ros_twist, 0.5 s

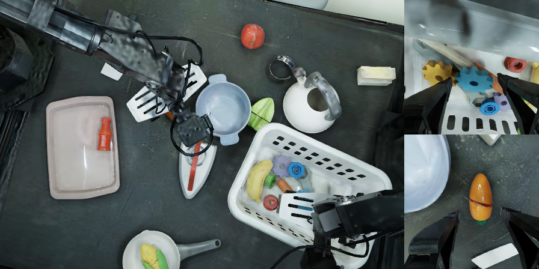R 6 -88 50, -1 0 -100, 71 -70 -1, 52. L 152 237 43, 0 -1 -100, 5 -100 1, 59. Camera 171 14 753, -16 -3 -99, -23 97 1

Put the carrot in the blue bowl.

right_twist: {linear: {x: 0.000, y: 0.000, z: -0.020}, angular: {x: 0.00, y: 0.00, z: 0.00}}
right_gripper: {position: 0.050}
left_twist: {linear: {x: 0.002, y: -0.002, z: 0.000}, angular: {x: 0.00, y: 0.00, z: -0.01}}
left_gripper: {position: 0.060}
